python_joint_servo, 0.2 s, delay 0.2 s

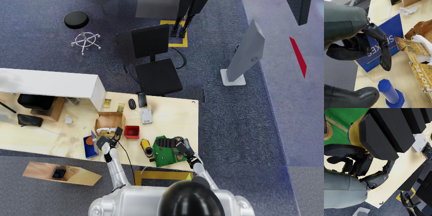R joints -2 -3 32 -105 14 2 15, 353 -52 218, 17 89 -42, 98 -12 14, 56, tips 23 90 131, 2 166 142, -23 94 76, -48 99 82, -69 120 74. L joints -13 -9 26 -94 -67 -33 33, 411 383 123, 20 -18 -96, -58 -81 3, 32, tips 20 -64 80, 10 -140 139, -18 -101 65, -33 -120 76, -54 -128 64. Camera 46 55 1357, 45 -2 -89, -1 -100 2
right.servo_j([-0.036, -0.056, 0.554, -1.828, 0.246, 0.029, 0.262])
right.gripper.move(0.056)
right.move_thumb(0.023, 0.090, 0.131)
right.move_index(0.002, 0.166, 0.142)
right.move_middle(-0.023, 0.094, 0.076)
right.move_ring(-0.048, 0.099, 0.082)
right.move_little(-0.069, 0.120, 0.074)
left.servo_j([-0.222, -0.157, 0.461, -1.647, -1.170, -0.569, 0.571])
left.gripper.move(0.032)
left.move_thumb(0.020, -0.064, 0.080)
left.move_index(0.010, -0.140, 0.139)
left.move_middle(-0.018, -0.101, 0.065)
left.move_ring(-0.033, -0.120, 0.076)
left.move_little(-0.054, -0.128, 0.064)

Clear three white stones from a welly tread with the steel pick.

right.servo_j([-0.132, -0.013, 0.494, -1.680, 0.044, -0.156, 0.266])
right.gripper.move(0.005)
right.move_thumb(0.023, 0.089, 0.131)
right.move_index(0.002, 0.165, 0.142)
left.gripper.move(0.040)
left.move_thumb(0.020, -0.065, 0.080)
left.move_index(0.009, -0.139, 0.139)
